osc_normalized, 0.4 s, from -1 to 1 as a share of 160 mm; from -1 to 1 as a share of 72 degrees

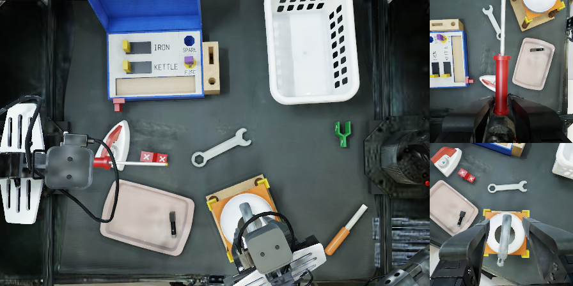R -120 -61 292, 53 28 -80, 43 -90 -4, 44. L -7 227 341, 0 -25 -97, -100 1 0, 16. Camera 0 -2 857, 4 1 -100, 0 -100 -1

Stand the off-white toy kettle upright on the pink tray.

[-0.386, -0.124, -0.080, -0.017, 0.010, -0.100, -0.39, 0.000, 0.000, 0.000, 0.000, 0.000, 0.000, 1.00]
